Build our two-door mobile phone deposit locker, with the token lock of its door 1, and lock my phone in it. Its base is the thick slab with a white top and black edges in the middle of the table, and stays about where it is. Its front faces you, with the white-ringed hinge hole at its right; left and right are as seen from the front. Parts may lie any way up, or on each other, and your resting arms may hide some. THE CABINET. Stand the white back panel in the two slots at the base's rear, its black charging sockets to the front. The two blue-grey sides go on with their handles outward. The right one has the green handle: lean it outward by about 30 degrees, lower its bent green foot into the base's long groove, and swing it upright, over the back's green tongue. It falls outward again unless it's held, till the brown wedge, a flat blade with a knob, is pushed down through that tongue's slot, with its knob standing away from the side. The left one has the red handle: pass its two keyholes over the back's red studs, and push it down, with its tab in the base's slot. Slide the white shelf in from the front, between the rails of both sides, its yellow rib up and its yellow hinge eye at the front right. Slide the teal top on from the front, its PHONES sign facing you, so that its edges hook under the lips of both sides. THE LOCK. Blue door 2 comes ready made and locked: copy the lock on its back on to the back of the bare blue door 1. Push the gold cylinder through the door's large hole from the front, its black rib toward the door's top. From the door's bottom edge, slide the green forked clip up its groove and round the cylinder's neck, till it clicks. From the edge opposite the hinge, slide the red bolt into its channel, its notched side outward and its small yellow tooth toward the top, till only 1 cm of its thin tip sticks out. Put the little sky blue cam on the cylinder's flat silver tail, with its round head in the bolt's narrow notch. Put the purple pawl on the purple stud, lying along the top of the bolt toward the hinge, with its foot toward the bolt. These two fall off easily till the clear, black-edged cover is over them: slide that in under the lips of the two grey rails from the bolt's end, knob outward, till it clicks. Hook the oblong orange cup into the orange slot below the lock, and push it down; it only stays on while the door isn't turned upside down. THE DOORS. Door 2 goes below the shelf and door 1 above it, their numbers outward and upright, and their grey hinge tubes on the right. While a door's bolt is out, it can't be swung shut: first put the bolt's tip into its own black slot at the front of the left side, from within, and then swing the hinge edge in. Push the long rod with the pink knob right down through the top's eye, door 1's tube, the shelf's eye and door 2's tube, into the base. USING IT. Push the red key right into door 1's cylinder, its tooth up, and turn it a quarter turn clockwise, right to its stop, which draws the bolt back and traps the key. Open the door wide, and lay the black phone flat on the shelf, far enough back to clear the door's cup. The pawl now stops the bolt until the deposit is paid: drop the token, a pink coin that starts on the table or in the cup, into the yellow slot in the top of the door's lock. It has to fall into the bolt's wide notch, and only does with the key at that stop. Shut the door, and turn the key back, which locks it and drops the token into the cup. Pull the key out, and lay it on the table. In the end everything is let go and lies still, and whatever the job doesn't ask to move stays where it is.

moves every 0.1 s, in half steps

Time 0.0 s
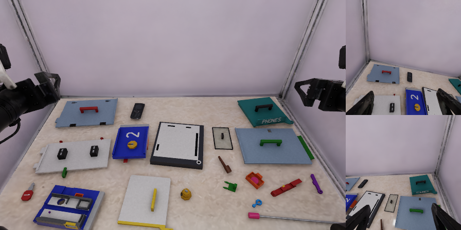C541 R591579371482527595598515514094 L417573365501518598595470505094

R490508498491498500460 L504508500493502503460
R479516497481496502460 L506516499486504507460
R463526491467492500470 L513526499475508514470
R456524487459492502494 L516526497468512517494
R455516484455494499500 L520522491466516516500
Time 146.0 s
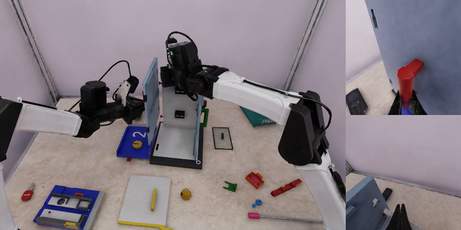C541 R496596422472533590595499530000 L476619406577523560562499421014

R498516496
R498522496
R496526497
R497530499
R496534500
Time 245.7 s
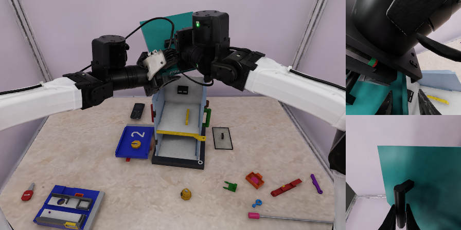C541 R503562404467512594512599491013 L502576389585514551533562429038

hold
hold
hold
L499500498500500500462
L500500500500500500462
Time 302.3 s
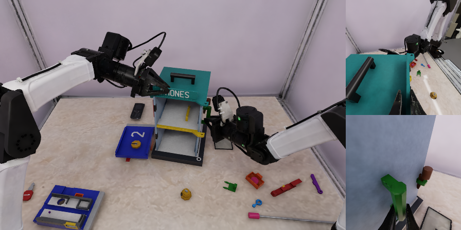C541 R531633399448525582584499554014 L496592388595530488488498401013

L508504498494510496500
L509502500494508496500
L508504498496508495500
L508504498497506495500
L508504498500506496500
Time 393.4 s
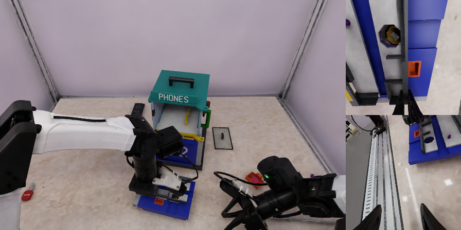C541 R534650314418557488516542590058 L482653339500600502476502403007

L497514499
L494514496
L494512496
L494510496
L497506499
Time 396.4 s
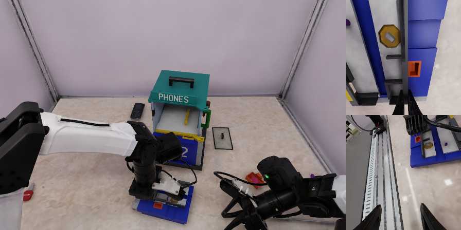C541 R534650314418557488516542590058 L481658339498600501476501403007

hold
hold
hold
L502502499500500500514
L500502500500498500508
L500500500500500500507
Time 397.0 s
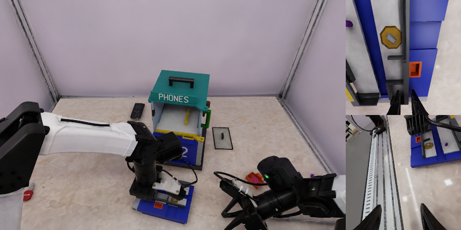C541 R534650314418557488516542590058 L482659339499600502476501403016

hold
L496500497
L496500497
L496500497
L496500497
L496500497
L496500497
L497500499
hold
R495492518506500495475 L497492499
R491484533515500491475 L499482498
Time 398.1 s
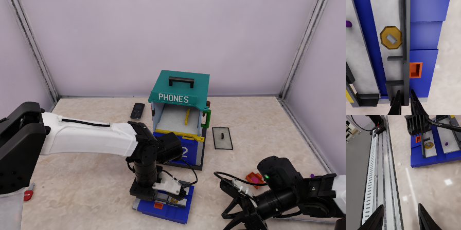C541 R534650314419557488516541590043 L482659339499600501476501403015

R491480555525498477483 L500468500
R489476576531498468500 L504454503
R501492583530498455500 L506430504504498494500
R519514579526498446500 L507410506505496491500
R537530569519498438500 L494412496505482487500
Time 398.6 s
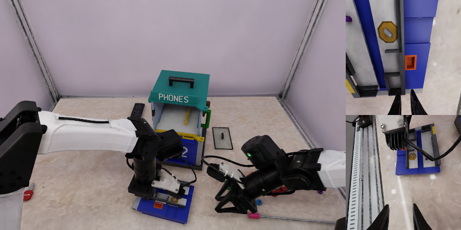C541 R531646326431572496521525595034 L481655338496600500477499403015

R548536564514498436500 L480416490506470480500
R556530562509500434500 L468428480503458474500
R560526562507502435500 L459444473501452473500
R567520559504504434500 L460456472497446470500
R573514556502506433500 L469460477497444466500
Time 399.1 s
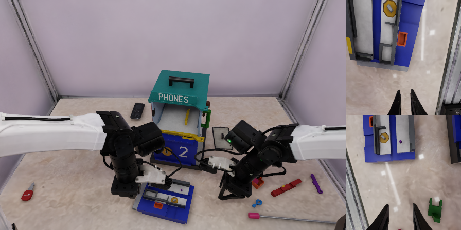C541 R536650338460591501528512595034 L471645333503600501500501400015

R579506556500508434500 L474460477498444463540
R584498556498510435500 L478456477497444461540
R584500551498512439500 L479456479497444460532
R582502543498512444500 L479458479495444460507
R565522525498508457500 L477460480495446460500
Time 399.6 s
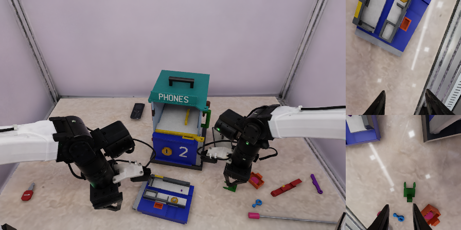C541 R545651348489599503537501593034 L461640328517598504532498405059

R550540512497504470500 L479460479493446461500
R533532504498502481500 L479460479492448460500
R526522503499500487500 L483462482491452462500
R522514501499500489500 L491468486492462468500
R521512501499500489500 L498472490493468470500
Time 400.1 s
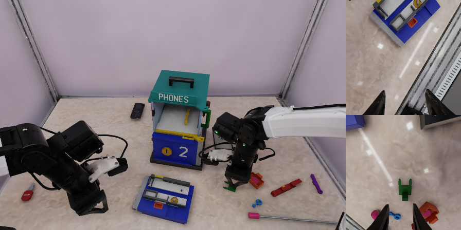C541 R548654349496600502538499593034 L453635323531595508556489418060

R522512499498500490500 L498478490493474475500
R521512497498500490500 L496482491492478477500
R519512498498500492500 L498478492494480478500
R514508498497500495500 L501482493495484480500
R508504498 L498484492494486483500
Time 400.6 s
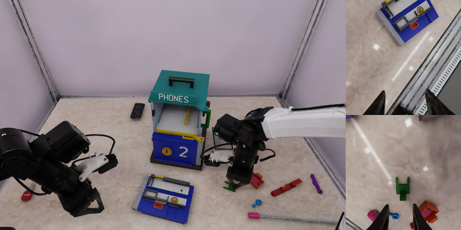C541 R550655349499600502538498592034 L450634322537592509565481426060

R504500498 L496486491494486483500
L497484493495486485500
L501488493498492486500
L506488495499496487500
L508492498498498490500
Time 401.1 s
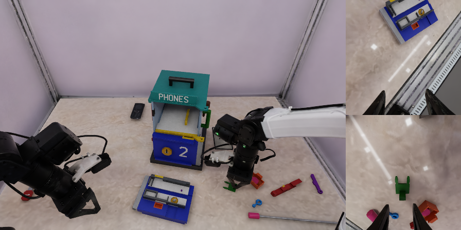C541 R550656349500600502538498593034 L449633320540591510568478431060

L509492500498498492500
L509492500500498491500
L509492500500500491500
L509492500500500491500
L510492502501500493500
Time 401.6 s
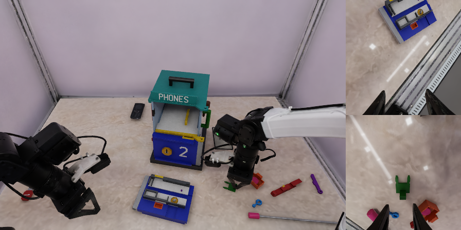C541 R550656349500600502538499593034 L449632320542590509569475432060

L508494503
L507496506
L506496504
L504498503
hold
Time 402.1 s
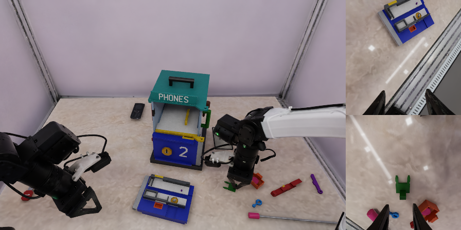C541 R550656349500600502538499593034 L450632320544589510568474432060

hold
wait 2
R503512501
R505520502502500499500
R506524504
R505530502
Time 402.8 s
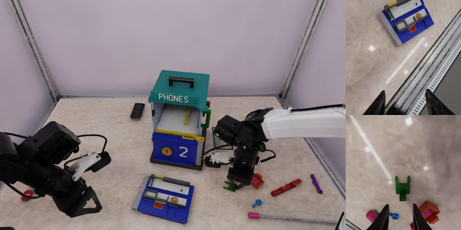C541 R551657349500600502538498593034 L450632320544589510568474432060

R504530503
R503532501
R504534500
R504534500
R503534501
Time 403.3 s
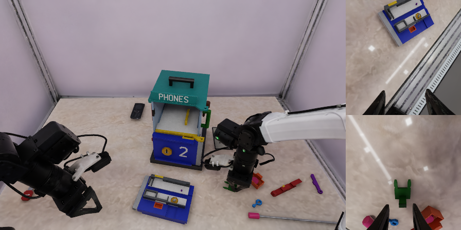C541 R551660349499600502538498593034 L450632320544589510568474432060

R504530503
R504524503
R503518501
R504514500
R506514499
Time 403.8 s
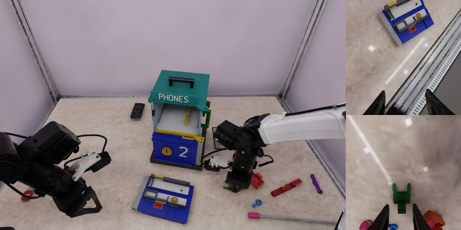C541 R550662349499600502538498593034 L450632320544589510568474432060

R505514497
R504510500
R501504502
hold
hold
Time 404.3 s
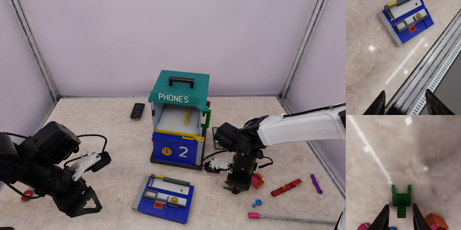C541 R551664349500600502538498593034 L450632320544589510568474432060

hold
hold
R500498500500502500465
R500498500500502500465
R500498500500502500481
R500498500500502500489
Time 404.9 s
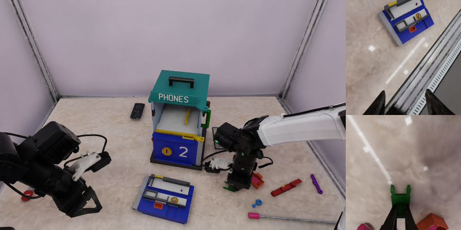C541 R551664349500600502538498593011 L450632320544589510568475432060

R500498500500502500489
R500498500500502500489
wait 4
R499472498
R499448498
R500418500
R494392505
R494402505504500505490
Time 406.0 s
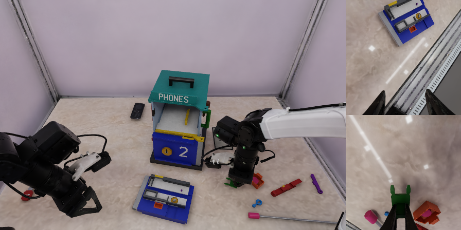C541 R551655350501600501538498592011 L450632320544589510568475432060

R498402496
R504406489
R503420488
R496422469499514503490
R495430447500528504490
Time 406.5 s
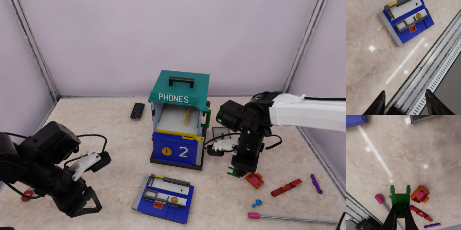C541 R551643349501600501542499591011 L450632320544589510568475432060

R488440426498542505490
R478446420500550509490
R472460421500556509490
R472472422497560508490
R469484424494562507490
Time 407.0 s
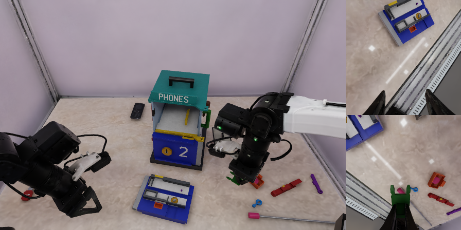C541 R547635336499600503564498577011 L450632320543589510568475432060

R466492428492564506490
R457494432490564507490
R450494435490564507490
R437496441490564507490
R424496447493564508490
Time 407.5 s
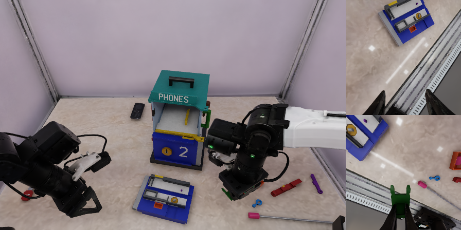C541 R539635324498600501586501551011 L450632320543590510568475432060

R407498457493564508490
R396498462493564508490
R416496476493550510490
R415502478495546509490
R415506478494546507490
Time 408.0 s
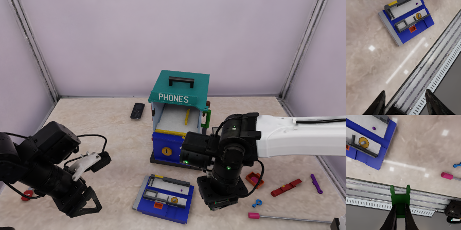C541 R526637318498600499597502522011 L450632320543590510568475432060

R414504481494540507490
R407512482494540505490
R410518483495540503490
R411516484495538503490
R413528483494538501490
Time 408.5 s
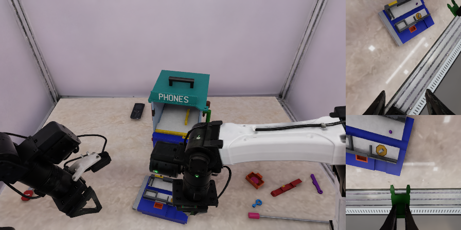C541 R510641317499600497600501499011 L450632320543590510568475432060

R418532485493538499490
R423532487493536499490
R437536488495528498490
R456534487495522498490
R469530486495516498490
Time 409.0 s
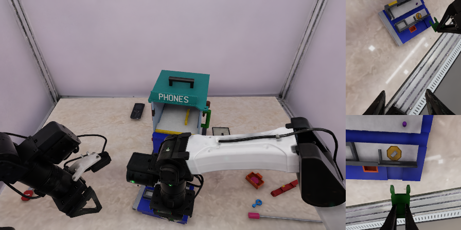C541 R499650317501600496598498481011 L450632320543590510568475432060

R472522487496512500490
R473518489497506504490
R477514489498504505490
R479512488498500505490
R482516486498500505490
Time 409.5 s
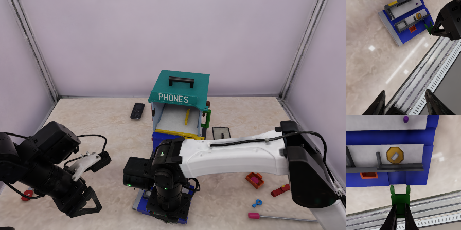C541 R497654317502600496597497476011 L450632320543590510568475432060

R487522486
R489524485
R495524485
R499522483
R499518483
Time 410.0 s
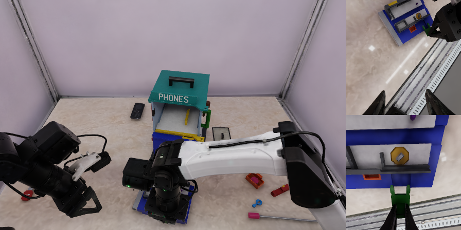C541 R496655318500600496597500475011 L450632320543590510568475432060

R499514483
R499514483
R500514482495496498490
R501512484
R502508490
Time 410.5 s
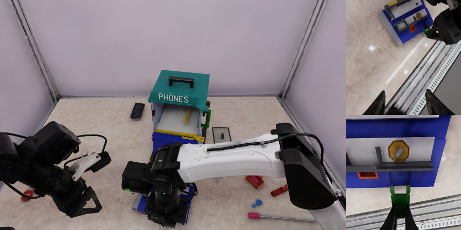C541 R496657316500600495597498476011 L450632320543590510568475432060

R500504496
hold
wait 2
R500504500
R500508500
R499512498
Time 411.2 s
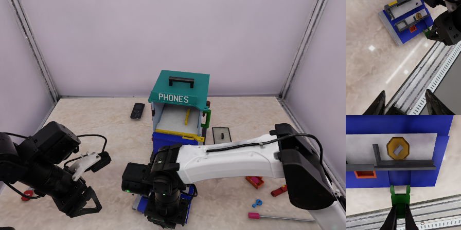C541 R496657315500600494597498476011 L450632320543590510568475432060

R498514496503500501490
R498510496
R498506496
R500502504
R501502511
R502502514
R504504518
R505504520503502501490
R504504522
R506504528
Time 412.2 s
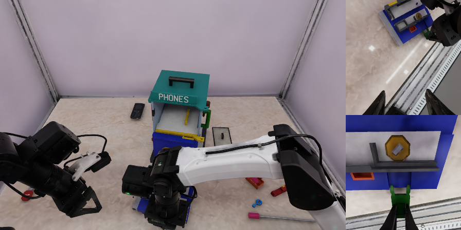C541 R496659315500600494597498477011 L450632320543590510568475432060

R509504529504500498490
R509504529
R507504530
R506504528
R506504528
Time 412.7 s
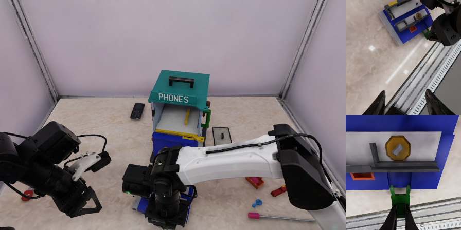C541 R496659315500600494597498477011 L450632320543590510568475432060

R506504528
R506504528
R506504528
R506504528506502499490
R506504528506504499490
R506504528506504499490
R506504528506504499490
R506504528506504499490
R506504528506504499490
R505504524506504499490
R505502520506502499490
R503500516
R502498514504504500490
R502500514
R502500514
R504500518
R504500522504504500490
R505500524504504500490
R506500528506504499490
R507500530506504499490
R507500534506504499490
R507500534506504499490
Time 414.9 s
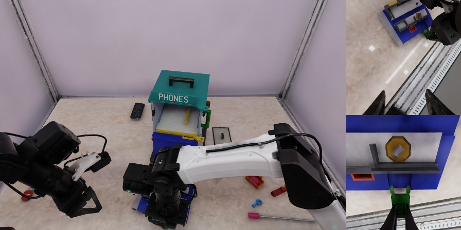C541 R496658315500600492597499477011 L450632320543590510568475432060

R508500532508504498490
R508502532508502498490
R507500530508502498490
R506500528508502498490
R506500526508502498490
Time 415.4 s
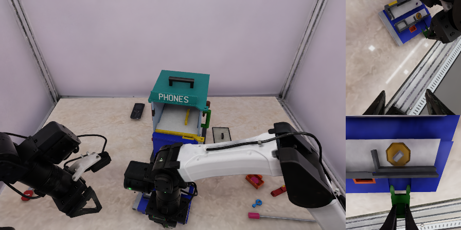C541 R496658317500600492597499477011 L450632320543590510568475432060

R507502523508502498490
R506500522508502498490
R506502522508502498490
R505502520508500498490
R505500520508500498490
R504502518508500498490
R504500518508500498490
R503500507
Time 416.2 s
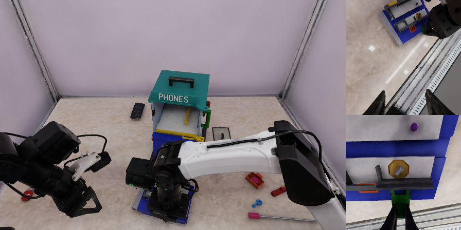C541 R497659321500600496597499475011 L450632320543590510568475432060

R500498496
R497498484
R498498486
R499498487
R499498487
R499498487
R498498490
R498498490
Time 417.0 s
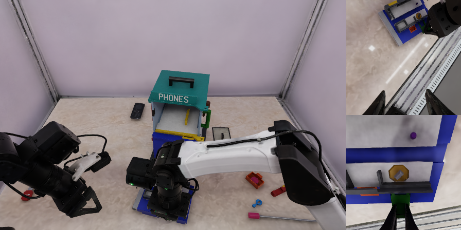C541 R497659321501600498597499476011 L450632320543590510568475432060

R498498490
R498498492
R500498496
R500498500
R502500504500500500490
R503500505
R502500510
R503500512
R503500516502500499490
R504502518
R504500518
R504500518
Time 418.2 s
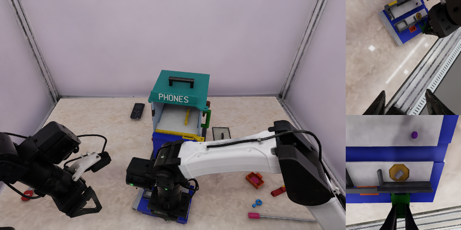C541 R497659321501600498597499477011 L450632320543590510568475432060

R503500516
R502500514
R502500514
R502500514
R501500513
R501500513
R503502512
R503502512
R501502513
R501502513
R501502513
R501500513
R501502513
R501502513
R501502513
R502500510504502498509
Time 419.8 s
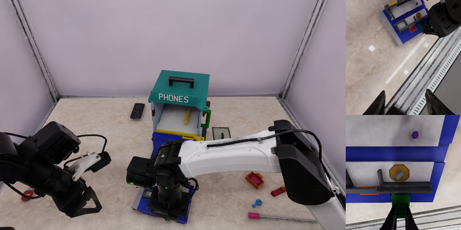C541 R497659321501600497597499477011 L450632320543590510568475432060

R502500510
R502500510
R502500510
R502500510
R502500510
R502500508
R502500508
R501500506
R501500506
hold
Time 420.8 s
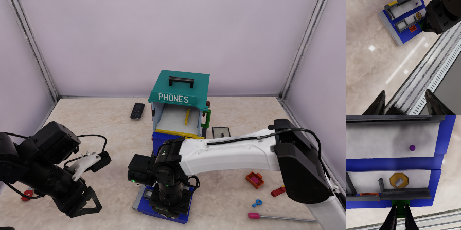C541 R498659324501600499597498476012 L450632320543590510568475432060

R495498489
R495498489
R495498489
R496498491
R497498493
R497498493
R497498493
R497498493
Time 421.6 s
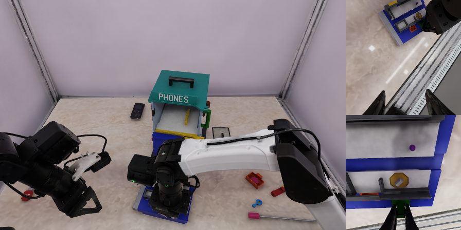C541 R498659324502600499597498476012 L450632320543590510568475432060

R497498495
R496498497
hold
hold
hold
R498498501499500503514
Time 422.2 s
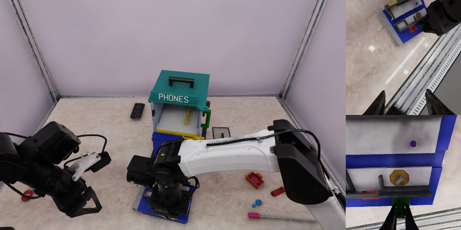C541 R498659323502600498597498477013 L450632320543590510568475432060

R498498501501500502508
hold
hold
hold
hold
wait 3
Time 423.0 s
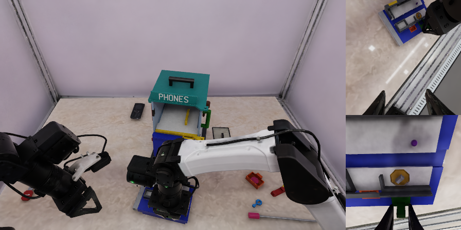C541 R497659323501600498597498477020 L450632320543590510568475432060

hold
hold
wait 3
R503486501
R504472503
R504464503500498500540
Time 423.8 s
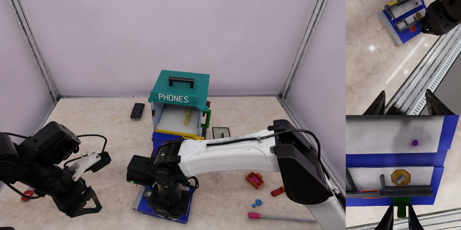C541 R497659323502600498597498477027 L450632320543590510568475432060

R504456503500494500540
R501458506501480502540
R502464508501466502517
R502470510501452502511
R501472511502444504500
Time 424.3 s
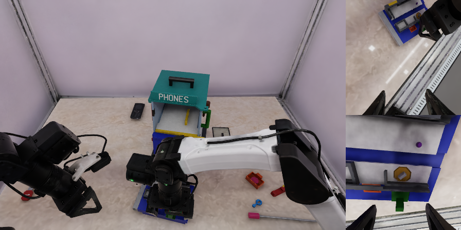C541 R498657323503600498599497490075 L450632320543590510568475432060

R499474512502440504500
R498476514503438505500
R499476516504438505500
R500476518504438505500
R500476518504438505500
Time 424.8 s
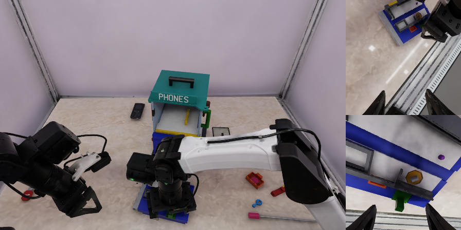C541 R498657323503600499597497523075 L450632320543590510568475432060

R500476520504438505500
R500478520504436505500
R500478520504436505500
R500478520504436505500
R499478522504436505500
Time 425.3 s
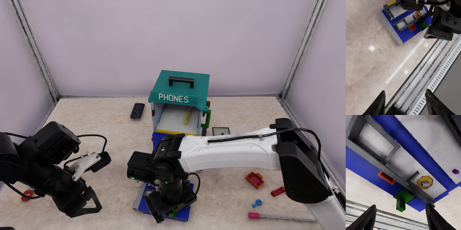C541 R499657324503600499583498555075 L450632320543590510568475432060

R500478524504438505500
R500478524504438505500
R500480524504438505500
R499478522504436505500
R499480522505436506500
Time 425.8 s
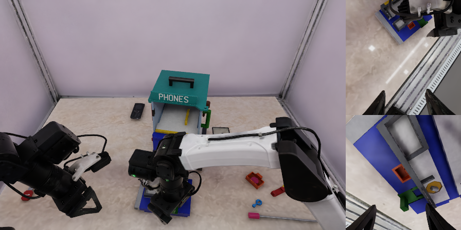C541 R499657326502600500560499580075 L450632320543590510568475432060

R499480522505436506500
R498480523505440506500
R499480522505442506500
R499482521505452506500
R498482519505462506500
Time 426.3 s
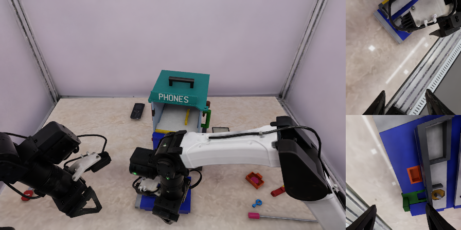C541 R500656327502600501532499595075 L450632320543590510568475432060

R497482517504474505500
R498482514503484505500
R498482514503490505500
R498482514503494505500
R498482514503496505500
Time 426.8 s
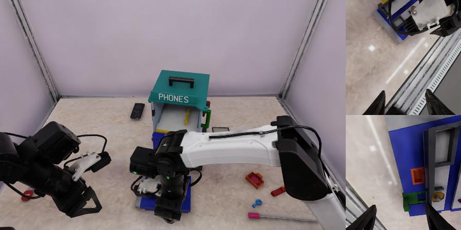C541 R500656328501600501523499597075 L450632320543590510568475432060

R497484512503498505500
R495486509
R495492504
R496498497
R496500495
